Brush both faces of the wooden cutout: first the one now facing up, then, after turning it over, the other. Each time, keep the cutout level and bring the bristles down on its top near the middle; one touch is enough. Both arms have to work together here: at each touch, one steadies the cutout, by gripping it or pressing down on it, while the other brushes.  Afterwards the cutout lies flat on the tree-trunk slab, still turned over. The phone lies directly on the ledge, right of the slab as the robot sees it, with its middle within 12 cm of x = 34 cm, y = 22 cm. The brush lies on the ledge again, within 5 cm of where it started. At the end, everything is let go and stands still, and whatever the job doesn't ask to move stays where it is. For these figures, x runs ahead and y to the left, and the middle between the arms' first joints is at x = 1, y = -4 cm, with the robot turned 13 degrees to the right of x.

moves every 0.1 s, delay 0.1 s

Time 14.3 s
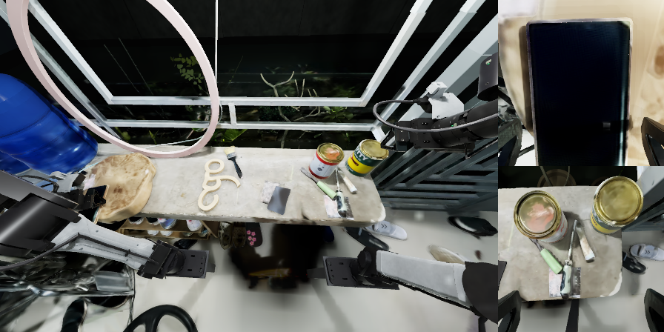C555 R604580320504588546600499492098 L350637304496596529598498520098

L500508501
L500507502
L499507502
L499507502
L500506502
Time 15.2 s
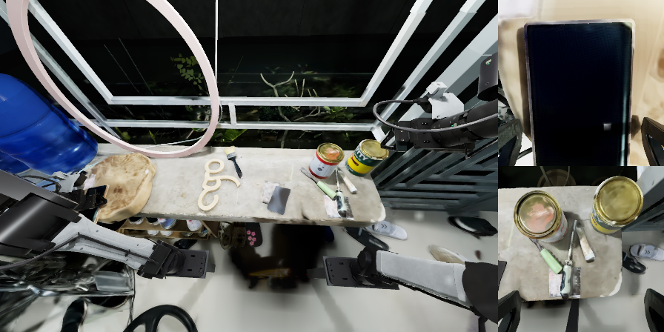C555 R604580320504588546600499492098 L350638305496596529598498520098

L500504499
L500504499
hold
hold
hold
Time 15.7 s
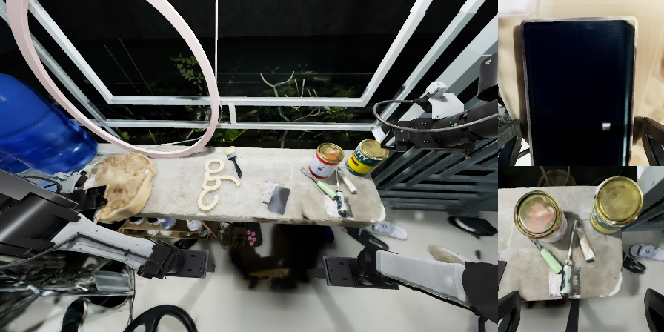C555 R604580320504588546600499492098 L350639305496596529598498520098

hold
L500500500499500500460
L500500500499500500460
L503502500500501499460
L503502500500501499460
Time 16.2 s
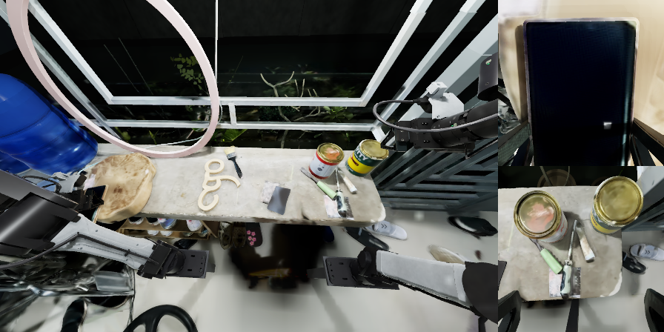C555 R604580320504588546600499492098 L349638305495596529598499521077

L503501500499501499460
L503502500499501499460
R487505504501499500460 L506491501
R473511508501497500460 L508480502
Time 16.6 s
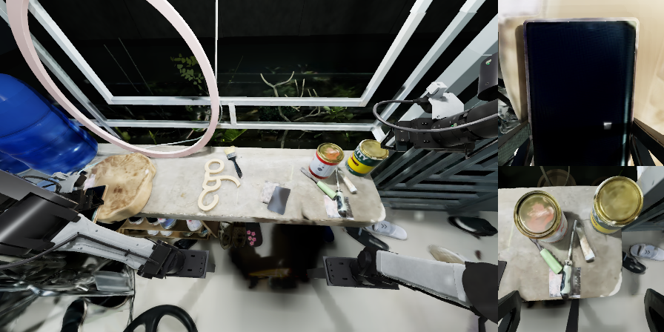C555 R604580320504589546600499493088 L349638305495596529598499521077

R463514511502497501475 L508470503
R476507506503501500493 L504470504
R477506506503503500500 L505470508502501505490
R473507508504502500500 L510469511503501507490
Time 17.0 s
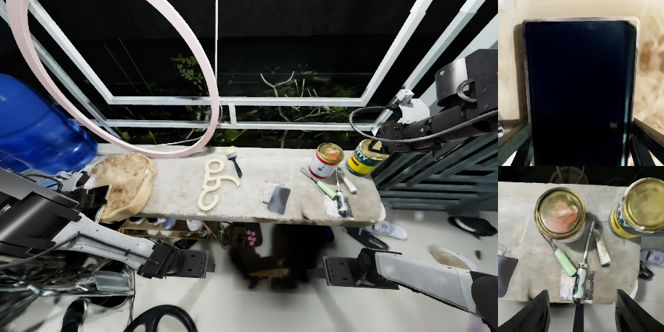C555 R593585323500588547600500500053 L354638305502597526598493520077

R465511510504501500500 L518467512503501507490
R478508506503503501500 L515470508503501506490
R479508506503503501500 L518476506502500505490
R475508509504502500500 L524482506502500504490
